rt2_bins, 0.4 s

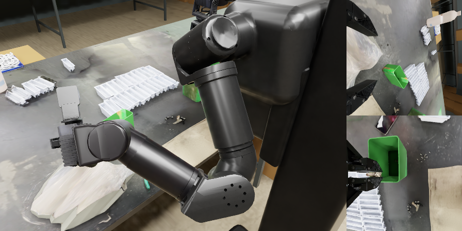R 474 -191 220, 9 10 -99, -6 99 9, 12. L 263 447 205, 75 -30 -59, -37 -93 0, 103. Camera -404 630 740, 64 -50 -58, -62 -79 0

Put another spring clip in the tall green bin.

0 129 125 113 128 128 128 255 128 128 128 128 128 128 0
